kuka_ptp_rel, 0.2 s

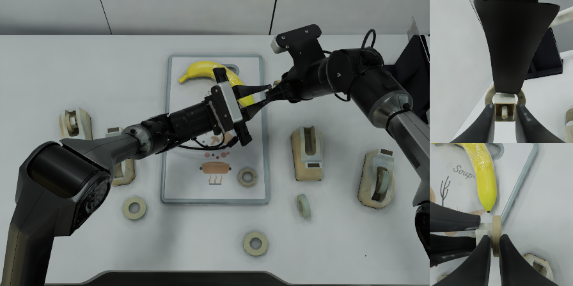R joints 19 109 -85 12 45 -14, 436 -125 168, 38 29 -88, 45 -89 -11, 6. L joints -30 132 -77 43 -54 -1, 436 -91 148, 44 -89 -9, -83 -37 -41, 17. Camera 5 1 875, 41 1 -91, 1 -100 0

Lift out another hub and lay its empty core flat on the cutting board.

R: PTP_REL {A1 2.31, A2 -5.05, A3 8.45, A4 -5.10, A5 -3.81, A6 -1.41}
R: GRIP(0.0)
L: PTP_REL {A1 -0.17, A2 0.01, A3 0.02, A4 -0.26, A5 0.14, A6 0.10}
L: GRIP(0.0)
